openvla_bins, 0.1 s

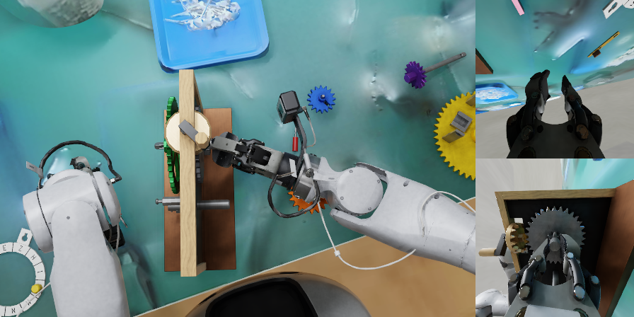R -35 -25 839, -93 -35 7, 1 17 98, 20. L -288 32 833, -34 -13 93, -90 34 -28, 21. Camera 946, 0 -18 -98

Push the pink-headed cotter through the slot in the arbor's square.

128 128 128 128 128 128 34 127 129 129 122 131 125 43
